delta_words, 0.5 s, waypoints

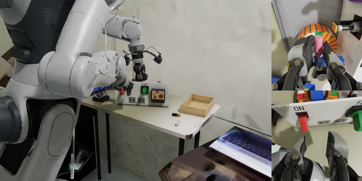R -49 348 1031, 18 63 76, 97 1 -24, 37. L 27 339 1149, 15 98 -12, -15 -9 -98, 13. Camera 445, 0 32 95, 100 0 0

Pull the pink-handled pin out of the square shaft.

R left 1 up 1 tipaway 0 close 1 L right 16 up 34 near 2 tipaway 0 close 13
